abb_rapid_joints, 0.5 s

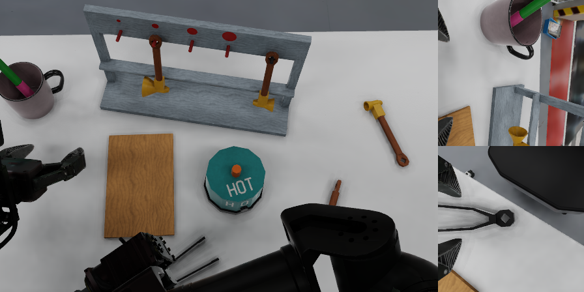R joints -57 -1 108 -100 49 76 94, 274 62 12, 9 -15 -98, 84 54 -1, 61. L joints 0 19 8 -113 27 60 -8, 512 268 55, 73 -25 -64, -15 -97 20, 95. Camera 147 2 865, 41 -4 -91, -2 -100 3
T_ROB_R: MoveAbsJ [-56.7,-1.5,108.3,-99.7,48.5,75.6,94.2], vmax, fine, tool0;
T_ROB_R: g_MoveTo 60.6;
T_ROB_L: MoveAbsJ [0.4,19.4,7.5,-112.5,27.1,59.6,-8.3], vmax, fine, tool0;
T_ROB_L: g_MoveTo 95.4;

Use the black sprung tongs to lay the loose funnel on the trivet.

T_ROB_R: MoveAbsJ [-57.5,-1.3,108.9,-99.8,46.3,76.2,92.8], vmax, fine, tool0;
T_ROB_R: g_MoveTo 0.0;
